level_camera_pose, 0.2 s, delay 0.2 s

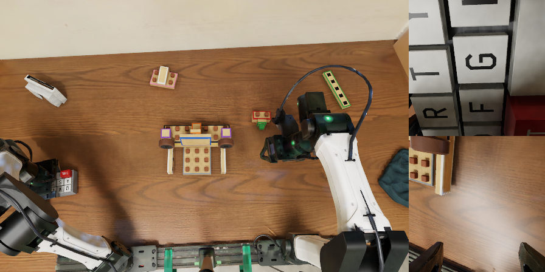R 182 738 222, -37 93 4, 92 36 15, 58. L -497 883 167, 2 100 -5, -16 6 98, 76. Camera 911, -1 94 35, 100 1 0
R546684306463593504592536515058 L376721292502600495484506598076

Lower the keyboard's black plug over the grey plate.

R545682306461592505591538517060 L375703295494600502509498600035
